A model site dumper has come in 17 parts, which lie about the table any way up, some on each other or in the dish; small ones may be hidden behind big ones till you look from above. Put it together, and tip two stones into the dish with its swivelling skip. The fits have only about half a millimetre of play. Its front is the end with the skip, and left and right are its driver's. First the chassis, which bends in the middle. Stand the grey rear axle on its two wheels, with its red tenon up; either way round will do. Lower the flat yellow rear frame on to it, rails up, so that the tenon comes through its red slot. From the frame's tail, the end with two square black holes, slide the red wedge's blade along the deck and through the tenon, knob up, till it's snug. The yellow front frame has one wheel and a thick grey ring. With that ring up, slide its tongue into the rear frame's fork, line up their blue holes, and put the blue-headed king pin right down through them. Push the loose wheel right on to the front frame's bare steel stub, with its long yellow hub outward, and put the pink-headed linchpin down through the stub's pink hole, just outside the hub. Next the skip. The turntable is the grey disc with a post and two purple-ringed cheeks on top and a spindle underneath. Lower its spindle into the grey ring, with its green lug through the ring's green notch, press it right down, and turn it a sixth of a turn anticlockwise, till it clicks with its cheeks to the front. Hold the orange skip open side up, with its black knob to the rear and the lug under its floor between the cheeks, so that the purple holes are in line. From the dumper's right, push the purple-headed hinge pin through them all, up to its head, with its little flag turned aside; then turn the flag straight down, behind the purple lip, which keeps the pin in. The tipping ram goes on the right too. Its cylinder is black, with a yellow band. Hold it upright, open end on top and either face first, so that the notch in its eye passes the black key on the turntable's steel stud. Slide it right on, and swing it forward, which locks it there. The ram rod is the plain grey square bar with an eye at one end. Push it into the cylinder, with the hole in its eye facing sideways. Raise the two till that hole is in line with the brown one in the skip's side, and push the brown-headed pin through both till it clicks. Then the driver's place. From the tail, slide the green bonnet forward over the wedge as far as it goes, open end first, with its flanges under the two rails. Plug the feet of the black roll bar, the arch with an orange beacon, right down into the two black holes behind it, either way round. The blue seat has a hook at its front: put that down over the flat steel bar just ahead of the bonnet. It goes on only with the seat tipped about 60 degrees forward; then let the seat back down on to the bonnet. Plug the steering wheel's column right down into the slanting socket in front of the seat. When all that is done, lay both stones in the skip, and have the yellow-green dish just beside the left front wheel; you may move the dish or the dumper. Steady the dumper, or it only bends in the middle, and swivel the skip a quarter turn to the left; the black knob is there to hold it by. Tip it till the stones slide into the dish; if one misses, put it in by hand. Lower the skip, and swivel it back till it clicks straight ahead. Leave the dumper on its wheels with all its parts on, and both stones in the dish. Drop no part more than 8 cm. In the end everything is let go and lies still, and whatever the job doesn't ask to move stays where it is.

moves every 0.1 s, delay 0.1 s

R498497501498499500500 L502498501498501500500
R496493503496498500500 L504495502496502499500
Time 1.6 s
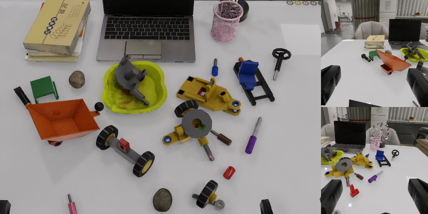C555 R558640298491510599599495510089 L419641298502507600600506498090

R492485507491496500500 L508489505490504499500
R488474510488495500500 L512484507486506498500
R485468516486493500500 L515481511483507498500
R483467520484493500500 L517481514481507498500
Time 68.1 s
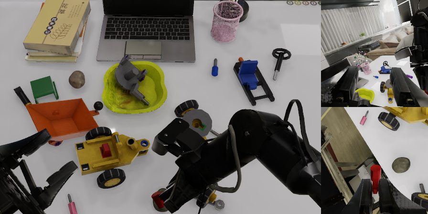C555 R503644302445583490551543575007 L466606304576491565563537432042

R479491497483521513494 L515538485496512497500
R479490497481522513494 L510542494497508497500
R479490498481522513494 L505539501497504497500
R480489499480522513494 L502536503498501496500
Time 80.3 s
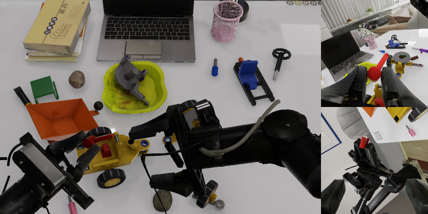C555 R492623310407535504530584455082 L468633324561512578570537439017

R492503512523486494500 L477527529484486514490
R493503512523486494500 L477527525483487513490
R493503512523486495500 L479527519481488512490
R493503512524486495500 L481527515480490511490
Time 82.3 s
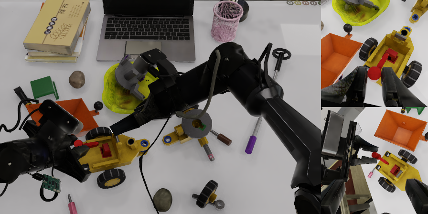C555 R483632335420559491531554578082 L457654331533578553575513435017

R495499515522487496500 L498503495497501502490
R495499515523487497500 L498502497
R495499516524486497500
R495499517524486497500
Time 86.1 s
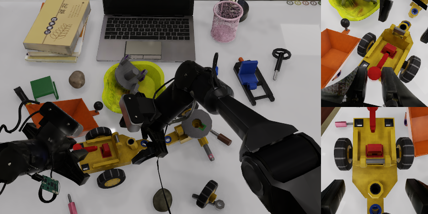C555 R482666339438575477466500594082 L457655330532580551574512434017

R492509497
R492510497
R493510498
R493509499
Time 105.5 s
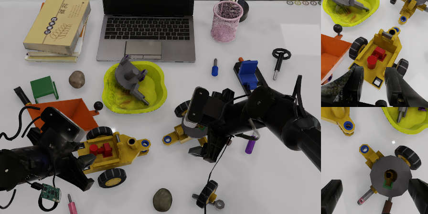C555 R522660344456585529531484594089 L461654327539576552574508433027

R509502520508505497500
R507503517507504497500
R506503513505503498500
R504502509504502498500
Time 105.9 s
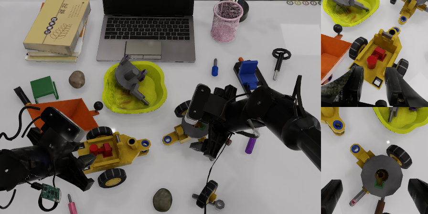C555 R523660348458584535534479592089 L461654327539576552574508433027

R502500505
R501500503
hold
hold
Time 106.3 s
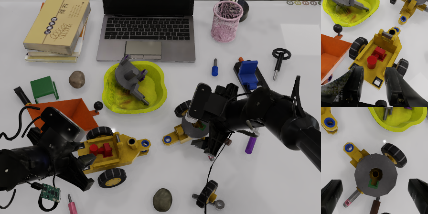C555 R524661350460584538535476591089 L461654327539576552574508433027

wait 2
R498503502
R497507504
R495512507
R492514510500500500500
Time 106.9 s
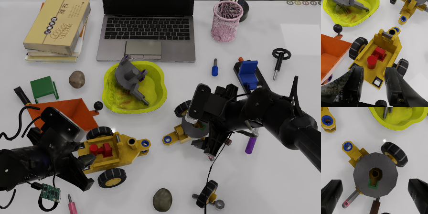C555 R524663350461584537535476591089 L461654327539576552574508433027

R491513510
R490509510
R492503508
R494499507
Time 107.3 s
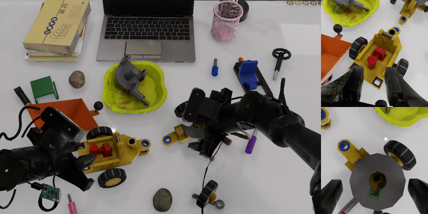C555 R523669352462585536535477591089 L461654327539576552574508433027

R496496505
R496494504
R497494504502500501460
R497494503502500501460
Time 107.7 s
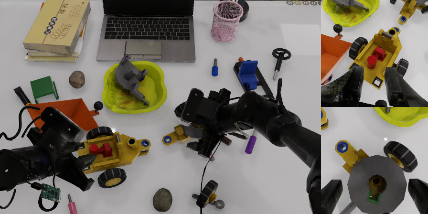C555 R522670353462585536535477591082 L461654327539576552574508433027

R496494503501500501460
R497495502501500501460
R497495502501500501460
R498495502501500501460
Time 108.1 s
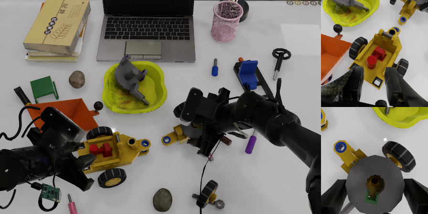C555 R522669353462585537535477591074 L461654327539576552574508433027

R499495502
R499495501
R500487501
R500478500
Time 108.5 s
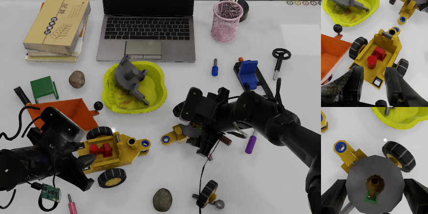C555 R521669353461585536535477591074 L461654327539576552574508433027

R500472500
R501469500
R502478500
R502487500
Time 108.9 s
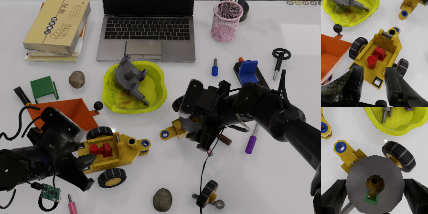C555 R521662353460584536535478591074 L461654327539576552574508433027

R502493500
R502495501
R502495502
R502494502
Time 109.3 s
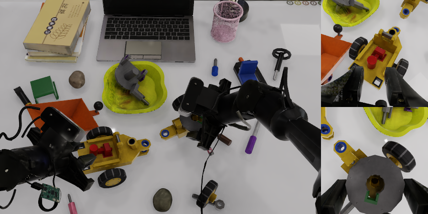C555 R521661353461585536535478591074 L461654327539576552574508433027

R502495502
R501496501
R500498501
hold
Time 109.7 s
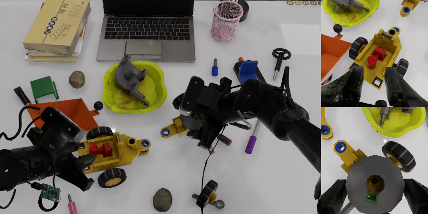C555 R521660353461584537535477591074 L461654327539576552574508433027

hold
hold
R500503500497501501490 L502499502499502501500
R499505500494502502490 L504498503498504501500
R498510498489502504490 L509494506497508503540
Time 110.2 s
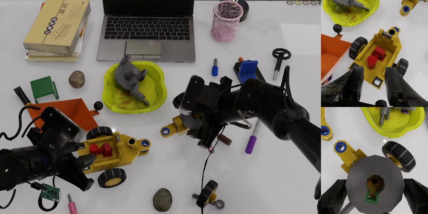C555 R521659353461584537536477591074 L461654327539576552573508433027

R499516496485503505490 L513493509496511504540
R500518495483503505490 L515493510494515505539
R500516494483504505490 L516495510493517505520
R500512495486503504490 L516501509493519504508
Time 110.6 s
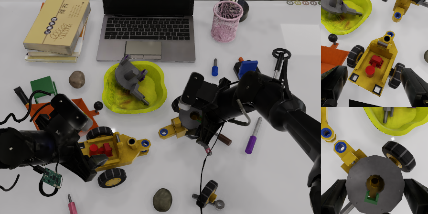C555 R521662353458587527538489592074 L464650330542579544565508424075

R500511494488503504490 L516507507494520504500
R500508494492502503490 L516512505494518502500
R500507494494501502490 L515513503495515500500
R499505495495501502490 L513512502495511499500
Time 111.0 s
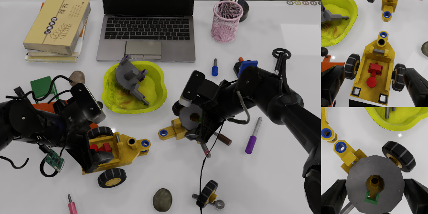C555 R521664353458588522541497591074 L468653334545584531547507412079

R499505495495501502490 L509506500496507498500
R499505495495501502490 L508504499497506497500
R499506495496500502490 L509503498497506497500
R499505495496500502490 L510504498496506497500
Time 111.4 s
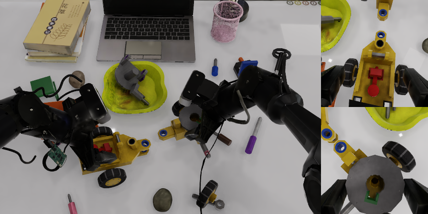C555 R521664353457588520541499591074 L470656336547584526540506408079

R500503497 L510504497496506497500
R500502497 L509503497496506497500
R500501498 L509502496496506497500
L507500496496504497500
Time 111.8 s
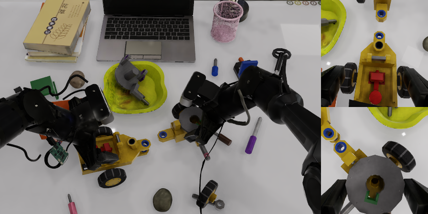C555 R520665352456588518542502591074 L471659337548585522534505406079

L506498494497502497500
L506497494497501497500
L506496494497501497500
L506496494497501497500
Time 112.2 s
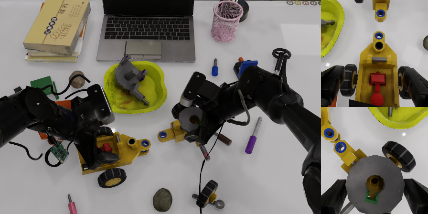C555 R520665352456588518542502591074 L472659337549585521532505405079

L506496494497501497500
L505497494497501497500
L503498496
L502498498
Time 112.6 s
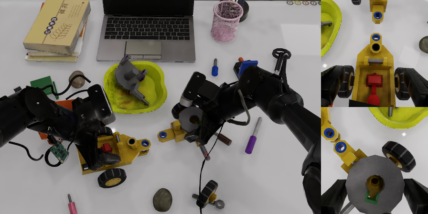C555 R520665352456588518542502591074 L473659336551584519532502405079

hold
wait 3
L501504500
L503507501
L505511501
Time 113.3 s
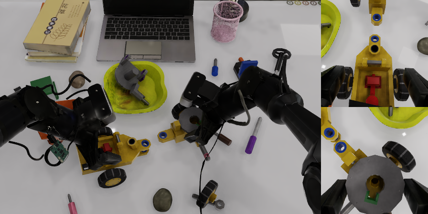C555 R520665352456588518542502591074 L473658336552584518532501405079

L506513501
L505512502
L505511501
L505511500
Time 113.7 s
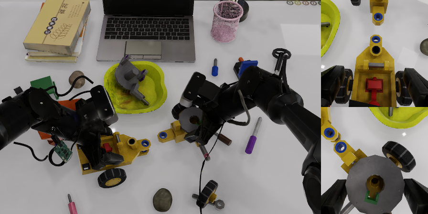C555 R520665352456588518542502591074 L474661337552584518532501405079

L506511500
L506511499
L505509499
L503507499
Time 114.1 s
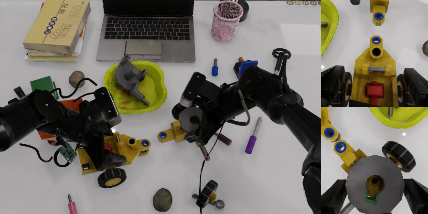C555 R520665352456588518542502591074 L476663337552584518532500405079

L502505498
L502504498
L501503498500501501494
L501503498500501501494
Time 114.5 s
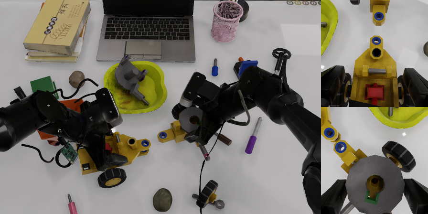C555 R520665352456588518542502591074 L476664338552583518532500405078

L501503498500501501488
L500503498500500501488
L500502499500500501488
L499501500500500501488
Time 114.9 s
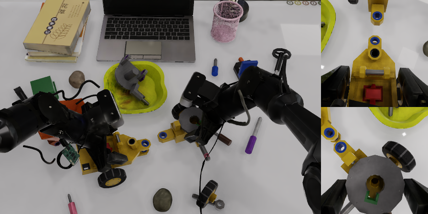C555 R520665352456588518542502591074 L477665337552584518532500405063

L499500500500500500488
L499500500500500500488
L500500500500500500488
L500500500500500500494
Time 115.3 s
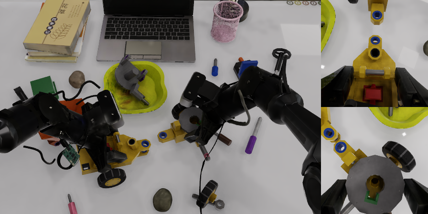C555 R520665352456588518542502591074 L476665337551584518532501405054

L500500500500500500494
L500500500500500500494
L500500500500500500504
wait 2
L499499500
L499499500500500498500
L498499500501500496500
L498498499502500494500
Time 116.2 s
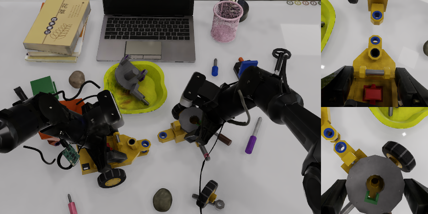C555 R520665352456588518542502591074 L477665337552584518531501405054

L497497498503500492500
L496497498503500491500
L496497498503500491500
L496497498503500491500
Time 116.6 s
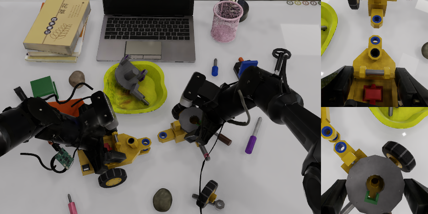C555 R520665352456588518542502591074 L476664337559578520532501405054

L497497498503500492500
L497497498503500492500
L497498499502501493500
L497498499502501495500
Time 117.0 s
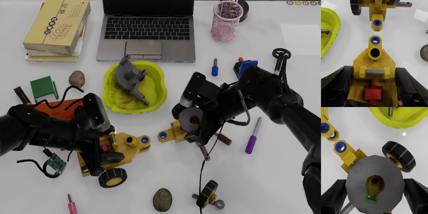C555 R520665352456588518542502591074 L475663337565572523533501406054

L498498499501501497500
L498499499
L498499499
L498499499
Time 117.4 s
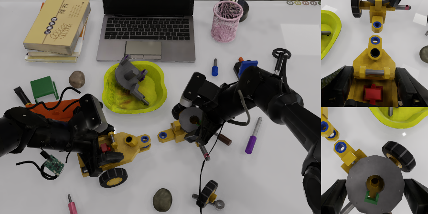C555 R520665352456588518542502591074 L475663337567570524533501406054

hold
hold
hold
hold
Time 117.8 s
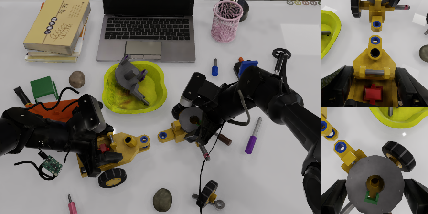C555 R520665352456588518542502591074 L475663336567570524532501405054

hold
R498501500
R496502499501501500490
R493503498
R491503498
R489500500
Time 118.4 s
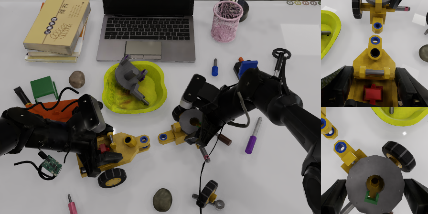C555 R520666351456588518542503591074 L475663336568570524532501405054

R489499500
R491500500
R493500501
R494500501
